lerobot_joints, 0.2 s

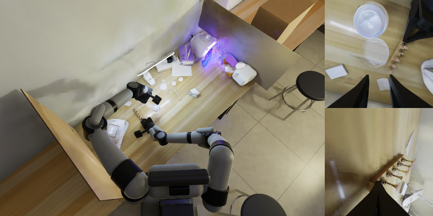R joints -33 10 -88 -86 -38 43 -3, 417 160 15, 68 50 -54, 43 32 84, 0. L joints -82 36 -86 -81 3 4 -65, 486 134 163, 0 -2 -100, -86 51 -1, 26. Camera -39 50 1174, 42 -2 -91, -4 -100 0
{"right_j1.pos": -33.2, "right_j2.pos": 10.2, "right_j3.pos": -88.0, "right_j4.pos": -85.9, "right_j5.pos": -38.1, "right_j6.pos": 42.9, "right_j7.pos": -3.1, "right_grip.pos": 0, "left_j1.pos": -81.6, "left_j2.pos": 35.6, "left_j3.pos": -85.6, "left_j4.pos": -80.5, "left_j5.pos": 2.8, "left_j6.pos": 3.7, "left_j7.pos": -65.1, "left_grip.pos": 29}

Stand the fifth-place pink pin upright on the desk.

{"right_j1.pos": -33.3, "right_j2.pos": 10.1, "right_j3.pos": -88.2, "right_j4.pos": -85.5, "right_j5.pos": -37.9, "right_j6.pos": 42.9, "right_j7.pos": -3.9, "right_grip.pos": 0, "left_j1.pos": -78.2, "left_j2.pos": 37.1, "left_j3.pos": -83.9, "left_j4.pos": -73.3, "left_j5.pos": -5.0, "left_j6.pos": -14.4, "left_j7.pos": -64.6, "left_grip.pos": 32}
